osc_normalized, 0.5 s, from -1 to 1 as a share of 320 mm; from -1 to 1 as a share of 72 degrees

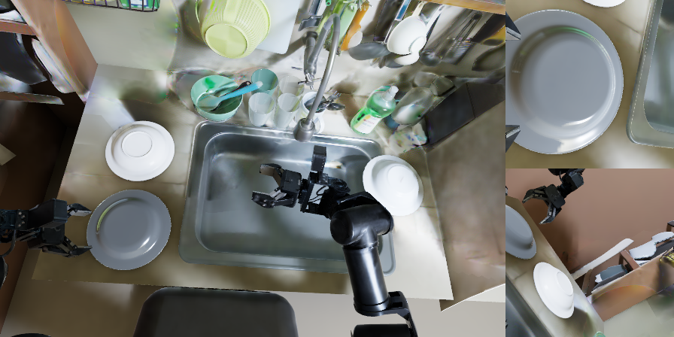R 410 -59 143, 16 98 -11, 83 -19 -52, 107. L 263 330 58, 15 -55 -82, -96 -27 0, 81. Camera 150 3 847, 38 -8 -92, 7 -99 12

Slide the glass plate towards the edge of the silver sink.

[-0.147, 0.218, -0.071, 0.087, 0.269, 0.139, -1.00, 0.000, 0.000, 0.000, 0.000, 0.000, 0.000, -0.49]
